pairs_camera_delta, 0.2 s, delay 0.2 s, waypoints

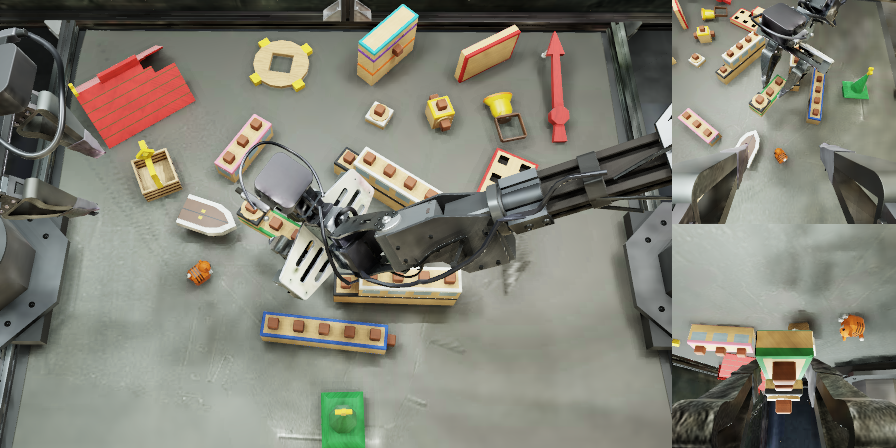R -63 7 800, -57 -8 82, -52 81 -28, 31. L -236 -45 625, 71 28 65, 6 89 -45, 54. Camera 839, 0 -38 -92

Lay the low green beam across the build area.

R: position x=+18 y=-31 z=-13 rotation rx=+2.8 ry=+3.2 rz=-4.4 grip=-31 | L: position x=+0 y=+1 z=+1 rotation rx=+0.0 ry=-0.1 rz=+0.1
